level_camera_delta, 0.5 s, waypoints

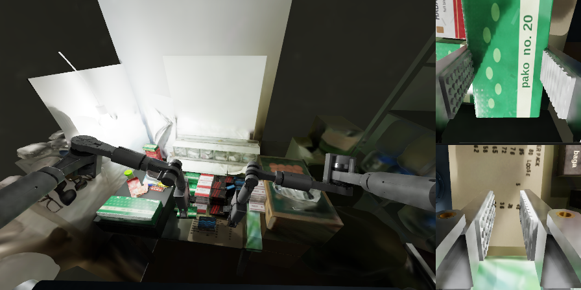R 56 709 338, -19 98 3, 9 -2 100, 20. L -159 688 378, 0 100 -1, -1 -1 -100, 47. Base. Camera 804, 0 58 81, 100 0 0

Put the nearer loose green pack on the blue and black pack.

R523509499500500500502 L528501503500498500498 B500500500
